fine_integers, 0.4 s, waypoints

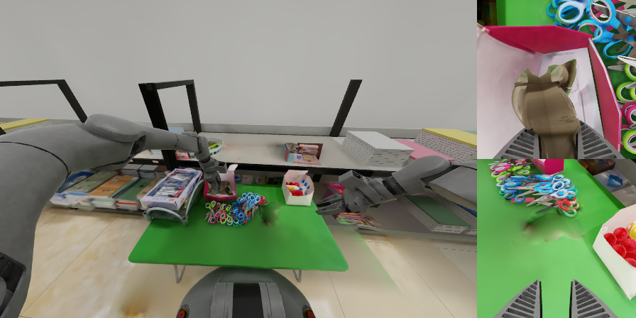R 421 -329 159, 29 50 -82, 86 -50 0, 33. L 649 150 60, 15 -20 -97, -98 12 -18, 42. Base. Camera 42 25 658, 84 1 -54, 0 -100 0
42099,-32932,15935,-23753,-13636,-7512,3330,64904,14985,5964,20327,-23427,3871,4152,0,0,0

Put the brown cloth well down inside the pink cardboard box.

42099,-32931,15946,-23753,-13637,-7514,3422,64906,14975,5968,20325,-23437,3894,7335,0,-1,4
